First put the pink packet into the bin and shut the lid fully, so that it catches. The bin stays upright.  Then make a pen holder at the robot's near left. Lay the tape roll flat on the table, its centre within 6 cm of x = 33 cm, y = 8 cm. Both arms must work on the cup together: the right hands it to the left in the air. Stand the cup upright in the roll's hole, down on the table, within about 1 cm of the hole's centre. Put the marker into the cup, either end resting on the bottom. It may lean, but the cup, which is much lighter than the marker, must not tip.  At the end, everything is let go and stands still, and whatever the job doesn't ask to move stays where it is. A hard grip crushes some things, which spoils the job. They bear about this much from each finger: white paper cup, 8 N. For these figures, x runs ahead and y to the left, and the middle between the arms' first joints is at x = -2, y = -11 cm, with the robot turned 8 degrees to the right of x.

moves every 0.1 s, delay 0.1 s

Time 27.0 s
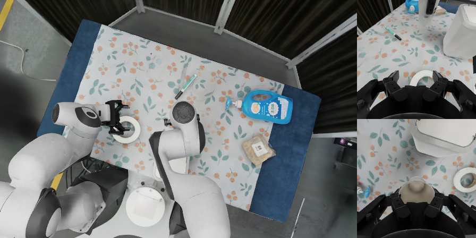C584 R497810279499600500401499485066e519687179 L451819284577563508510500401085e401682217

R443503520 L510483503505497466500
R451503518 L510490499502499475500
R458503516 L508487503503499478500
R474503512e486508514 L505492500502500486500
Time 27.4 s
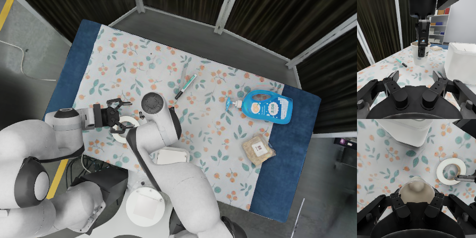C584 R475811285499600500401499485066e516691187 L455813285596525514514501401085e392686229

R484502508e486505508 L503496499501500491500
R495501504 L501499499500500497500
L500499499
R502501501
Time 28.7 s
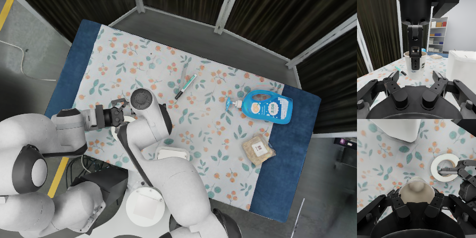C584 R471811287500600500401500485066e513693190 L463813285598517514514500401085e391689235

L528507505
L520505505
L516504503
L508502503500500500478
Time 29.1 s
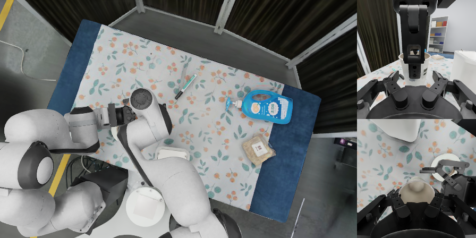C584 R471811287500600500401500485066e513693190 L471814287597517514514500401085e394691239

L503501501500500500478
L500501501500500500481
L500501500500500500490
hold
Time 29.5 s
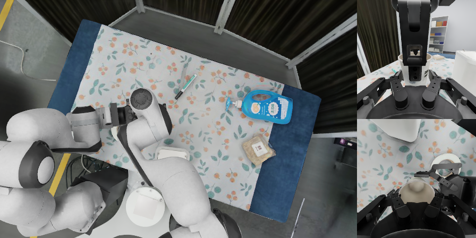C584 R471811287500600500401500485067e513693190 L473815287597518514514500401063e394692240

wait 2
R500502500
R500505500
R500507500
R500508500
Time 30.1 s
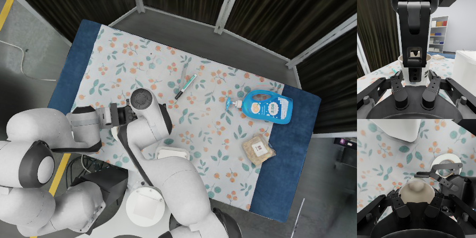C584 R471813287500600500401500485067e513694191 L473815287597518514514500401063e394692240

R500507500
R500506500e492500501
R500504500e492500500
hold
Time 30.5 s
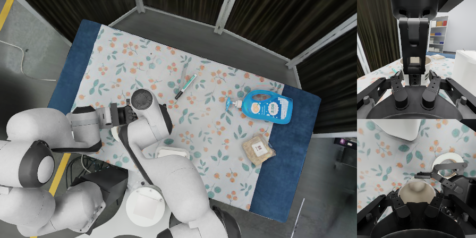C584 R471815288500600500401500486067e512694192 L473815287597518514514500401063e394692240

hold
hold
R500499499500500500511
R500500499500500500511
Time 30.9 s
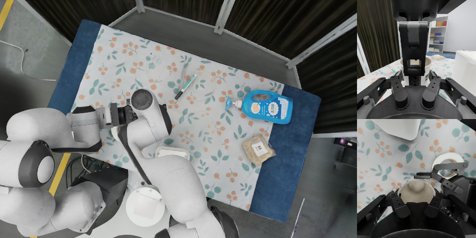C584 R471815287500600500401500486069e511694192 L473815287598517514514500401063e394692240

R500497500500500500509
R500494500
R500489500
R500488499e493495493
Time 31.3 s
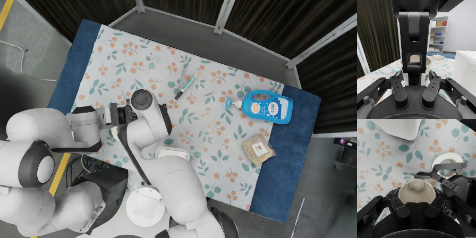C584 R472813288500600500401500486078e511693190 L473815287597517514514500401063e394692240

R500480500e492493489
R499473500
R499467500
R500468499
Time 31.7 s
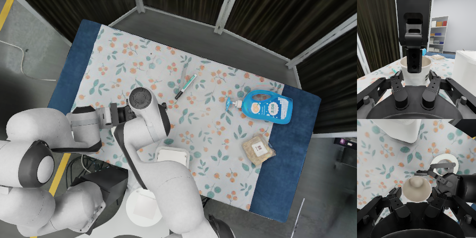C584 R471803288500600501401500486078e509690186 L473815287597517514514500401063e394692240

R499479499
R500486499
R500496500
hold
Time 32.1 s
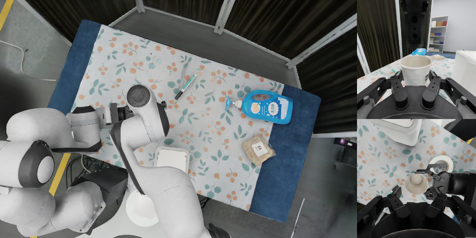C584 R471797287500600500401500486078e509689183 L473815287597517514514500401063e394692240

hold
hold
R501501501499497499462 L494501498
R502502502499495499462 L489502495
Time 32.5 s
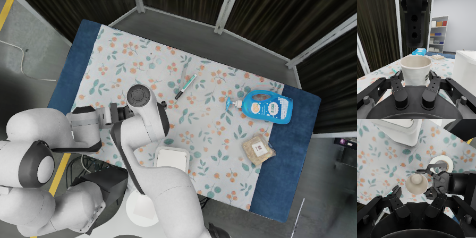C584 R471797287500600500401500485077e509689183 L473815287597518514514500401063e394692240

R506507505499488496465 L473503487
R508510506499482495475 L462504480
R510513508498477493485 L449506474
R511514510498474492495 L444507471
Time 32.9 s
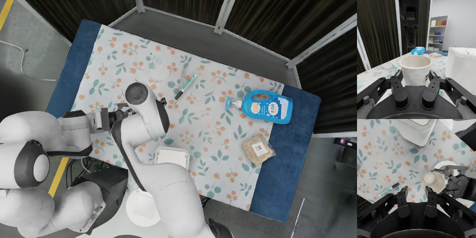C584 R474800289507600499409506460040e509691187 L458817279597518514514500401063e389691238

R512514510498473491500 L450510475
R511515510498472492500 L459511479
R512514510498472492500 L480521489
R512514510498473492500 L493529496
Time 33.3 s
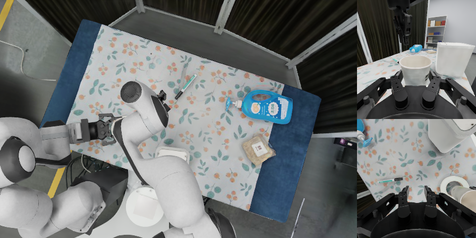C584 R479806293519598501434513426040e509694192 L441822271597518514514500401063e380694239

R512515510498473492500 L501530501
R511515510499473492500 L500525502
R512515511499473492500 L499516501
R512515510499472492500 L500514501
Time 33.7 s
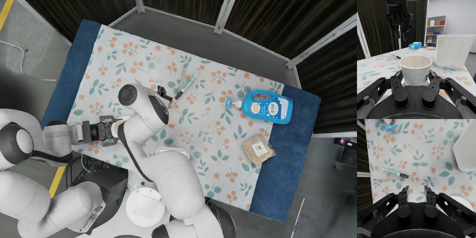C584 R484812296528596508470517406040e510697195 L441832271597518514514500401063e375702247

R512515510498472492500 L501509500500500500522
R512515510498473492500 L501505501500500500522
R512515510498473492500 L500501501500500500519
R512515510499472493500 L500500501500500500511
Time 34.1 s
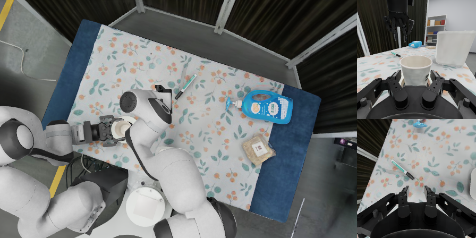C584 R489817300534593516507514401040e511699197 L441834271597517514514500401078e374704249

R512515509499472493500
R513515509499473492500
R511515510498473492500
R510515510498472493500
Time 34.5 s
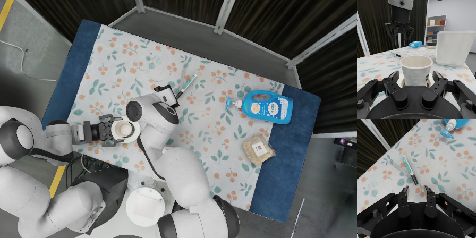C584 R494823303535589528548508412040e513700199 L441834271597518514514500401085e374704249

R510513509499476494500e502505505
R510512507499479494500e501504504
R505508505499485496500
R502505504500491498500
